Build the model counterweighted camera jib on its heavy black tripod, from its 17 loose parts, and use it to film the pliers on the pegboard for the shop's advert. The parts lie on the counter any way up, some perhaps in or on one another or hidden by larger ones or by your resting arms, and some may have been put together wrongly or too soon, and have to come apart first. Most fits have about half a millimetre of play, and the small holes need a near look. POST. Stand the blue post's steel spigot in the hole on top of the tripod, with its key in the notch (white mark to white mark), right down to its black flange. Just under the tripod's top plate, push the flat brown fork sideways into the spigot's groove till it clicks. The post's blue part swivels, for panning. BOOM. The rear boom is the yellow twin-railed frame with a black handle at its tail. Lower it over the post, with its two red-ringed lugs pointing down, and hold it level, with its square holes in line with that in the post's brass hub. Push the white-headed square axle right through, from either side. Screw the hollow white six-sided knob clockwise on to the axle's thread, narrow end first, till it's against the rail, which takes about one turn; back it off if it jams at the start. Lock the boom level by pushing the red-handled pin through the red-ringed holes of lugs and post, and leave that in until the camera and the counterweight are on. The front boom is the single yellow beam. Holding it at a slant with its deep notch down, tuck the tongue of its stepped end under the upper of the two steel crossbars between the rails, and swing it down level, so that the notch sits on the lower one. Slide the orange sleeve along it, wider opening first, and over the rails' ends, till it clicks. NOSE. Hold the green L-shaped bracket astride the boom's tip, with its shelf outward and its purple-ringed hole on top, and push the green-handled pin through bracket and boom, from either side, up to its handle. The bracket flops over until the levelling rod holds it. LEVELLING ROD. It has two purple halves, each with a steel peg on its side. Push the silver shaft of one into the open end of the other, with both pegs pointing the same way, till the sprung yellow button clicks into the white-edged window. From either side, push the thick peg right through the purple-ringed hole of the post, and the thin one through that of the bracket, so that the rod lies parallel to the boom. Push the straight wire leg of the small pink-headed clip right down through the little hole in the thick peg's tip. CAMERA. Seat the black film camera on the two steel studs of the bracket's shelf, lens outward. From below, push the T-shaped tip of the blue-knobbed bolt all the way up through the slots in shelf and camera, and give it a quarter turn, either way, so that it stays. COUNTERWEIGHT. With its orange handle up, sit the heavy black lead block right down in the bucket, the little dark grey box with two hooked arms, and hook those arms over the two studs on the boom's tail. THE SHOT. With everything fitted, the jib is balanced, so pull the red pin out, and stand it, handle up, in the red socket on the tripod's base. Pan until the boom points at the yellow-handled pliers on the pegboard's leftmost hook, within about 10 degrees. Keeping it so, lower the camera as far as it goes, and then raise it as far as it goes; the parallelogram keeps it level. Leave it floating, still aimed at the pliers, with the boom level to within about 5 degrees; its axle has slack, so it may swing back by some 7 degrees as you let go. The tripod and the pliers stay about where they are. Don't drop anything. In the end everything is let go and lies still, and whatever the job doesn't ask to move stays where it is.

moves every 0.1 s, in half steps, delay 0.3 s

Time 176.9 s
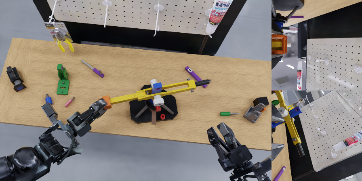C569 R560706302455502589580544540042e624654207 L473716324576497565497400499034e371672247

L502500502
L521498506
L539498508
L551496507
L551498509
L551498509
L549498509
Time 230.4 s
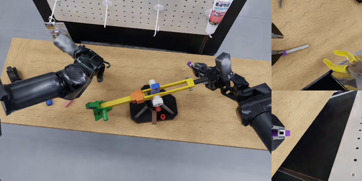C569 R558744372444550566577503564013e596677259 L449737364478594527560491580023e405656291

L425442460519532504500
L431476459515532508500
L435510461513532511500
L459520470505516508500
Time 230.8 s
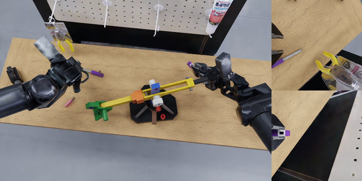C569 R558744372444550566577503564013e596677259 L439729359486591539574483566023e388652281

L481522470504518500500
L494526466510532495500
L479518454508532503500
L481494454509532509500
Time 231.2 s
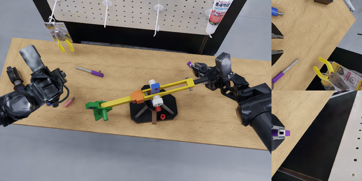C569 R558744372444550566577503564013e596677259 L428727353492585552587481545023e375649268

L497498468509534511500
L504514479507534513500
L526534497505532512500
L540544518505528510500
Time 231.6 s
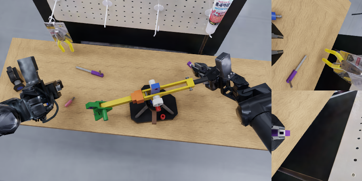C569 R558744372444550566577503564013e596677259 L426728346503580559596482520023e369648259

L538542516503522506500e521526532
L540536520502522504500e521526530
L547536527504522504500
L556534532506524503500
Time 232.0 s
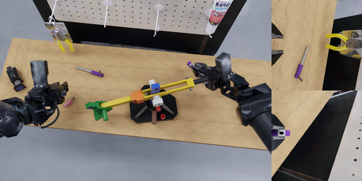C569 R558744372444550566577503564013e596677259 L432733348510577563599489497023e371649262

L536524518502514502500
L534522517502514504500
L549522527505520506500
L558522532505522506500
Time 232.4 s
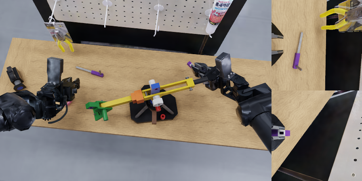C569 R558744372444550566577503564013e596677259 L441739354519574564598492482023e377653269

L543518522502516504500
L534514517502512502500
L532514517502512502500
L530514515502512504500
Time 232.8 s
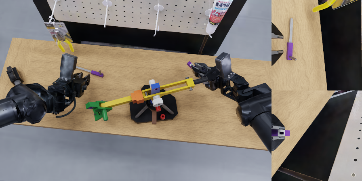C569 R558744372444550566577503564013e596677259 L450742360524573564595495469023e383656276

L523512510500510504500
L519510508500506502500
L517508508500506502500e511512507
L515508504
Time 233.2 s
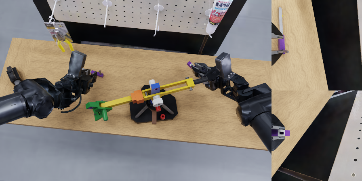C569 R558744372444550566577503564013e596677259 L456744364528572564592498461023e388657280

L512508503500504500500
L512508503
L512508503500504500500
L510508501
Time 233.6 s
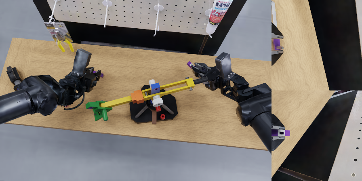C569 R558744372444550566577503564013e596677259 L460745366530571563591499458023e391659282

L504506500
L502506496
L502504496
L502504496
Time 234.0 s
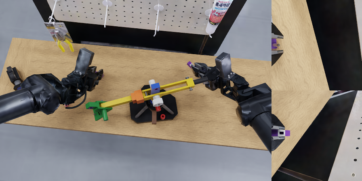C569 R558744372444550566577503564013e596677259 L461745367531571563590500456023e392659283

L502504496
L502504496
L500504496
L500504496
L500504496
L500504496
L500504496
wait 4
L505518513500502502500
L513534527
L515534529
L515526525
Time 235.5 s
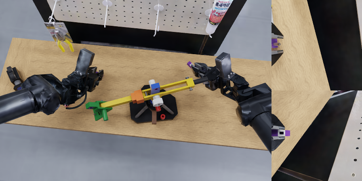C569 R558744372444550566577503564013e596677259 L462746367531571563590500455023e393660283

L510520519
L510516515
L505508510500500500478
L502502504500500500478
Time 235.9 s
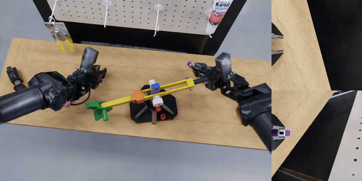C569 R558744372444550566577503564013e596677259 L464752372531572562589500455023e399663286

L500500502500500500489
L500500502500500500494
L500500502500500500494
L500500502500500500494
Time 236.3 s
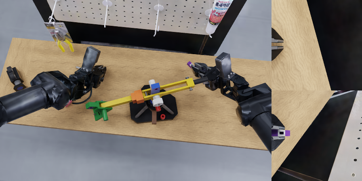C569 R558744372444550566577503564013e596677259 L465754373531572562589500455007e401664287

L500490502
L500480502
L500468504
L501462506
L501450506
L498442504
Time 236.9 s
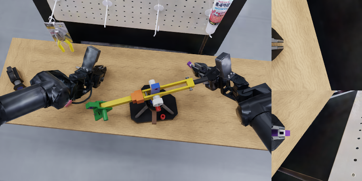C569 R558744372444550566577503564013e596677259 L465752373531572562589500455007e401663287

L499458508
L501480508
L500494502
L500494502e496508496
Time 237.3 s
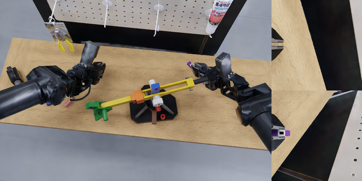C569 R558744372444550566577503564013e596677259 L465744373531572562589500455007e398659287

L500496502e496508496
hold
hold
L498496502
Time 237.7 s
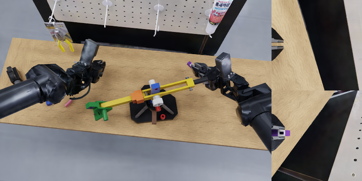C569 R558744372444550566577503564013e596677259 L465743374532572562589500455007e398659287

L498496502
L498496502
L498496502
L500496502
L500496502
L500496502
L489498475498498496494
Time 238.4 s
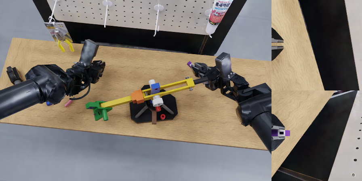C569 R558744372444550566577503564013e596677259 L465743373531572562589500455007e396660286

L480498446495498492494
L473504434493498491494
L471504433495498490494
L471504431495498492494
L471506431493498495494
L473504433
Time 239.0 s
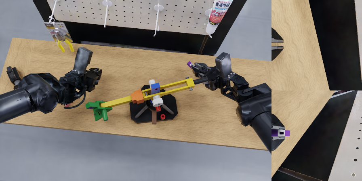C569 R558744372444550566577503564013e596677259 L462743363535572560589494456007e389659280

L473504433e458504448
L473506431e460504448
L473508431500500500494
L473506431502502504494
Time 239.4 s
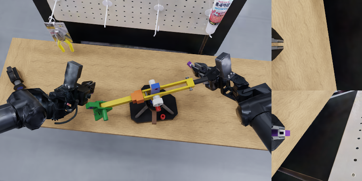C569 R558744372444550566577503564013e596677259 L456743350537572559590490457007e380658272

L475506434503502506494
L486504459
L488502467502500502494
L486500467504500504494
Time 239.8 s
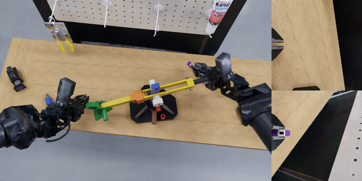C569 R558744372444550566577503564013e596677259 L451744336536572559589492456007e373657262

L486506465
L489504473500500502494
L492502479502500504494
L494500483
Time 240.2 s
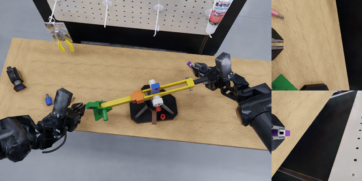C569 R558744372444550566577503564013e596677259 L448744329534572561589495455007e370656257

L496500482
L494500485
L494502485502500502494
L493502487
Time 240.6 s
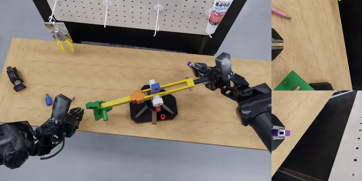C569 R558744372444550566577503564013e596677259 L447744325533571561589497455007e368656255

L497502490
hold
hold
hold
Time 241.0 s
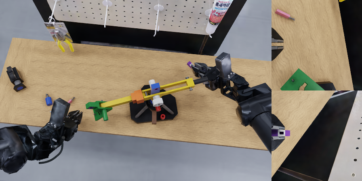C569 R558744372444550566577503564013e596677259 L446744322533571562589498455007e367655253

L500514500
L498526500
L500530498
L502524498
L502514498
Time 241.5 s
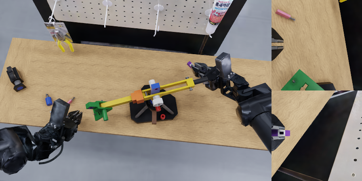C569 R558744372444550566577503564013e596677259 L446746323533571563589498455007e368656253

L502512498
L502514500
L502514500
L502514500
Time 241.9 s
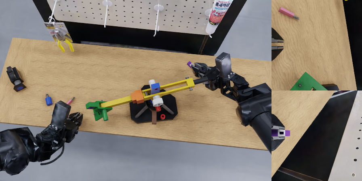C569 R558744372444550566577503564013e596677259 L445750322532571562589498455007e369658254

L502514500
L502510498
L500504498
L502502500
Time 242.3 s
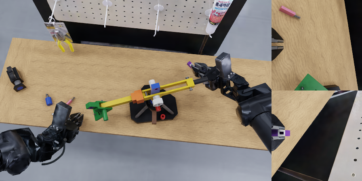C569 R558744372444550566577503564013e596677259 L445752322532571562589498455007e369659255

hold
L500502500500502500514
L500500500500502500511
L500500500500500502508
hold
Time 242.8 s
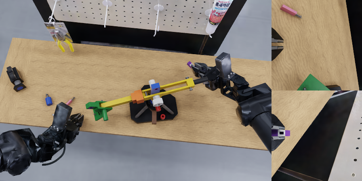C569 R558744372444550566577503564013e596677259 L446753322533571562589498455008e370659255

hold
hold
hold
hold
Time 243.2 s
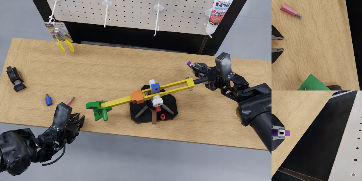C569 R558744372444550566577503564013e596677259 L446753322532571562589499455016e369659255

hold
L495492492
L490482483
L481468476500496498500
L477458470498494498500
L480460478495480494500
L483464494495468490500
L492472499493466487500
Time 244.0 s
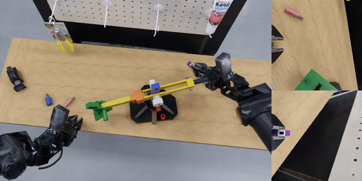C569 R558744372444550566577503564013e596677259 L444748318532571562590498455016e367656252

L492478503493466487500
L494480505493466489506
L496480504493464489506
L500482504491466487506
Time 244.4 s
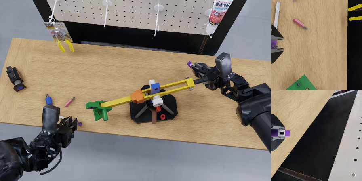C569 R558744372444550566577503564013e596677259 L441742316523573565597490477016e365654248

L500486502491468487500
L496486504491466489500
L498490502487468489500
L501492506487468489500
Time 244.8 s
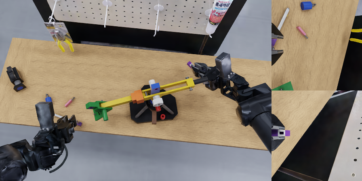C569 R558744372444550566577503564013e596677259 L439738317512575565598481504023e366654249

L499492508487468489500
L501496506485470488500
L499498508485470490500
L499502508483470490500e512520515
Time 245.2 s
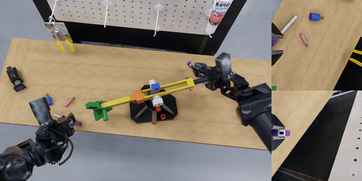C569 R558744372444550566577503564013e596677259 L438737318502581558592476531023e367656252

L499506508481470490500e512520515
L496512504479470490500
L499512506479472490500
L497512510479472490500
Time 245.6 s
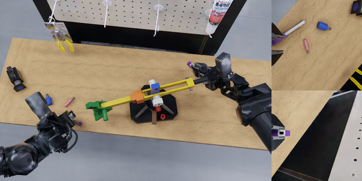C569 R558744372444550566577503564013e596677259 L437737318496589546580475554023e370659256

L497512510479472490500
L495512511479472490500
L495512511479472490500
L497506510489482495500
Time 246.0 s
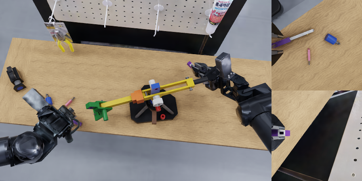C569 R558744372444550566577503564013e596677259 L437741318495596529565481574023e372661260

L497506508489486495500
L496512502483480492500
L495510507487482493500
L496512504485482494500
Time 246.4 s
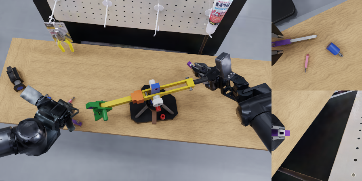C569 R558744372444550566577503564013e596677259 L436743319497599515551488585023e375663263

L496514504481478494500
L497510506485482496500
L498504504494492497500e506520495
L496502502e501516492
